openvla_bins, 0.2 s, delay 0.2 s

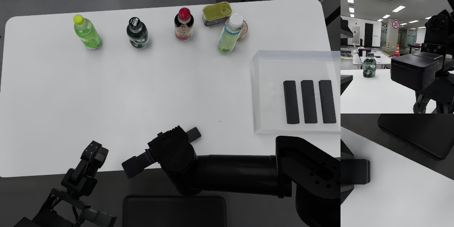R -6 116 819, 2 18 98, -50 -85 17, 37. L -190 94 673, 43 -85 30, 5 36 93, 56. Camera 853, -2 -20 -98

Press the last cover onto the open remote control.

128 129 127 128 128 128 47 128 128 128 128 128 128 135
